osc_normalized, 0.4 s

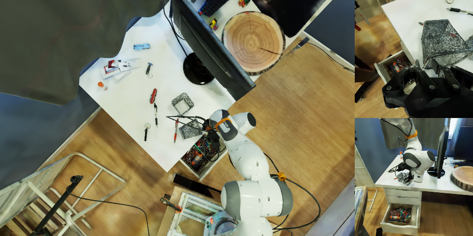R 405 257 46, -35 48 -81, 79 61 2, 37. Camera 298 366 1474, 10 4 -99, 35 -94 0

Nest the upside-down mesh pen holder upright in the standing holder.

[0.006, 0.003, -0.003, 0.000, -0.005, 0.001, 0.24]
